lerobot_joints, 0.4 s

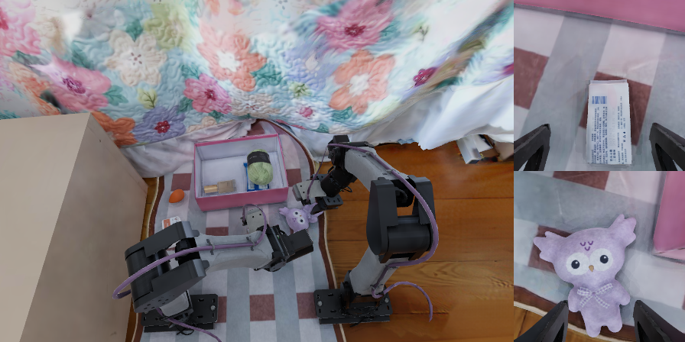R joints 1 100 63 -60 -26 -105, 270 -149 84, -12 44 -89, 97 26 -1, 47. L joints -70 96 49 -43 -34 -86, 179 20 65, 53 20 -83, 30 -95 -4, 73. Camera -80 8 890, 51 0 -86, -4 -100 -2
{"right_j1.pos": 1.4, "right_j2.pos": 100.2, "right_j3.pos": 63.5, "right_j4.pos": -60.2, "right_j5.pos": -26.0, "right_j6.pos": -105.0, "right_grip.pos": 52, "left_j1.pos": -69.9, "left_j2.pos": 96.0, "left_j3.pos": 49.3, "left_j4.pos": -43.4, "left_j5.pos": -34.3, "left_j6.pos": -86.5, "left_grip.pos": 82}

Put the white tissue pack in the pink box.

{"right_j1.pos": 1.4, "right_j2.pos": 100.2, "right_j3.pos": 63.5, "right_j4.pos": -60.2, "right_j5.pos": -26.0, "right_j6.pos": -104.9, "right_grip.pos": 53, "left_j1.pos": -68.7, "left_j2.pos": 100.2, "left_j3.pos": 45.8, "left_j4.pos": -32.5, "left_j5.pos": -33.9, "left_j6.pos": -83.4, "left_grip.pos": 81}
